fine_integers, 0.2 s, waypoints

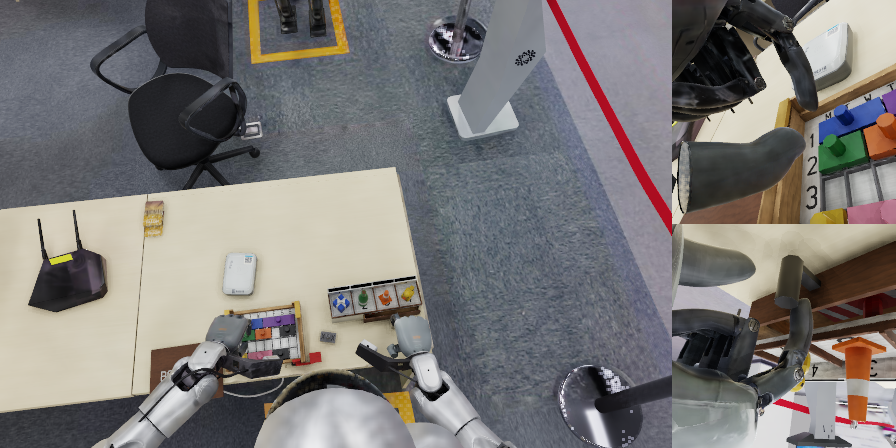R 366 -167 34, 22 7 -97, 92 33 23, 30, tips -50 146 34, -13 179 84, -19 120 31, -40 123 35, -59 115 34. L 355 221 85, 6 3 -100, -97 25 -5, 19, tips 45 -120 83, 40 -147 118, 16 -111 61, -1 -116 67, -23 -112 66. Camera 35 -6 1305, 46 -1 -89, -6 -100 -2
36589,-16703,3414,17229,24453,2807,2957,-4989,14626,3358,-1345,17926,8412,-1919,12035,3055,-3973,12304,3526,-5890,11513,3435,35476,22104,8451,-18784,24344,-155,1936,4450,-12018,8341,4012,-14735,11815,1615,-11073,6068,-134,-11558,6706,-2262,-11226,6590

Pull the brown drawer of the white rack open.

34161,-17035,3224,17237,24511,2736,3239,-4937,14660,3357,-1327,17839,8415,-1919,12035,3055,-3973,12304,3526,-5890,11513,3435,35481,22105,8438,-18793,24351,-159,2410,4454,-12031,8285,4007,-14653,11789,1613,-11077,6055,-134,-11558,6706,-2262,-11226,6590
